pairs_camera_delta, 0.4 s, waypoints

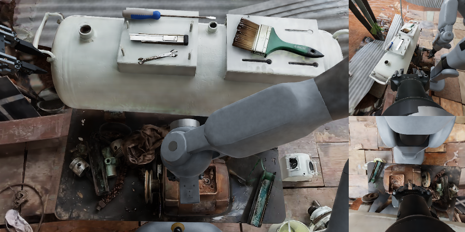R 27 179 811, 0 38 92, -100 3 -1, 15. L -279 -113 600, 56 16 81, 28 89 -37, 42. Camera 1013, 0 -38 -92

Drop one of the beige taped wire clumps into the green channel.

R: position x=+0 y=-8 z=-18 rotation rx=+0.1 ry=+0.0 rz=+0.2 grip=-15 | L: position x=+0 y=+0 z=+0 rotation rx=+0.1 ry=+0.0 rz=+0.0 grip=+1
